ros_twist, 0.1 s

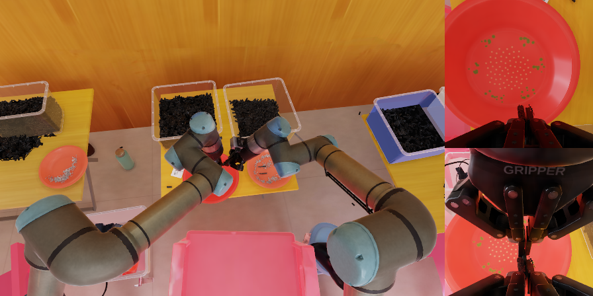R 601 -21 96, 0 57 -82, 100 0 0, 4. L 601 11 100, 0 -17 -98, 100 0 0, 4. Camera 123 31 1129, 47 -3 -88, -7 -100 0

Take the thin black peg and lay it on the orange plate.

right_twist: {linear: {x: 0.000, y: 0.000, z: 0.000}, angular: {x: 0.00, y: 0.00, z: 0.00}}
right_gripper: {position: 0.000}
left_twist: {linear: {x: 0.000, y: 0.000, z: 0.000}, angular: {x: 0.00, y: 0.00, z: 0.00}}
left_gripper: {position: 0.000}
